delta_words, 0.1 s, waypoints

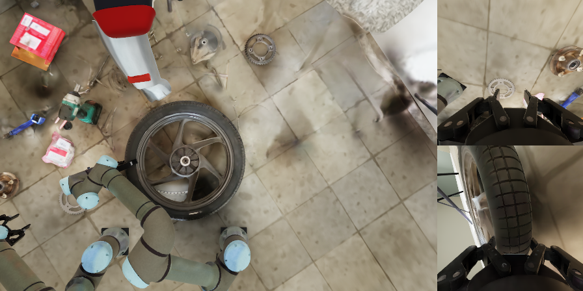R -398 1315 -34, 73 59 34, -62 78 0, 83. L -848 1195 -299, 28 91 29, -72 0 69, 64. Camera 1374, 2 100 3, 100 -2 0

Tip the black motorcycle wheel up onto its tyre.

R right 3 up 25 away 2 tipaway 1 tipleft 2 close 23 L near 1 tipaway 0 open 1
